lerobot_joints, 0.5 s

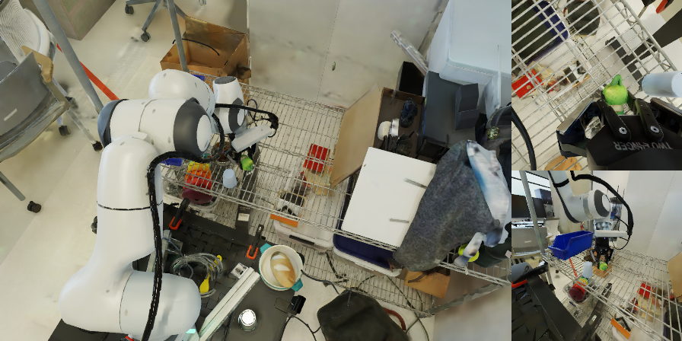R joints 20 49 -12 -100 -6 135 -44, 589 41 -14, -19 -28 -94, -85 52 2, 44. Camera -24 -260 1096, 47 20 -86, 40 -92 0
{"j1.pos": 19.7, "j2.pos": 49.0, "j3.pos": -12.2, "j4.pos": -99.7, "j5.pos": -5.6, "j6.pos": 134.9, "j7.pos": -44.1, "grip.pos": 50}

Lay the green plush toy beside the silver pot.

{"j1.pos": 19.6, "j2.pos": 50.2, "j3.pos": -11.9, "j4.pos": -98.4, "j5.pos": -4.2, "j6.pos": 135.7, "j7.pos": -42.8, "grip.pos": 66}
